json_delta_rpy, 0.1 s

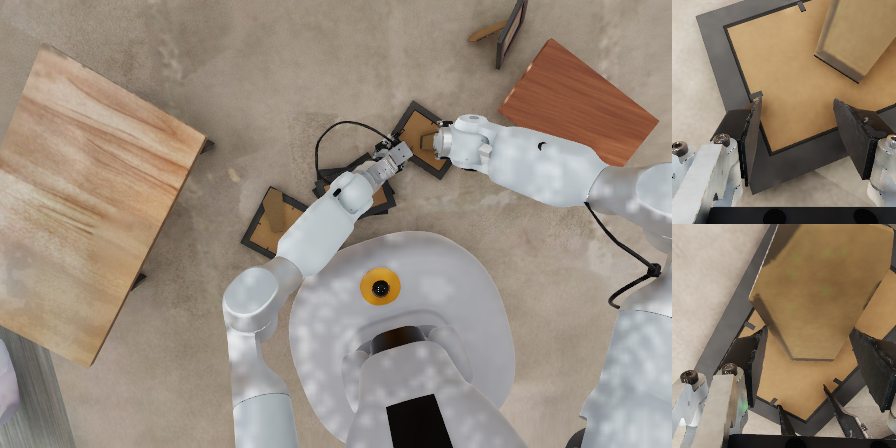R 377 -265 51, 0 -2 -100, -95 32 0, 53. L 400 -186 24, 22 -62 -76, -95 -32 -2, 46. Camera 467 -19 1162, -20 8 -98, -31 -95 -1

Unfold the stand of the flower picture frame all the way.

{"right": {"position": {"x": 1.5, "y": 3.7, "z": 0.7}, "rotation": {"roll": 0.2, "pitch": -0.1, "yaw": 0.1}, "grip": 0.73}}
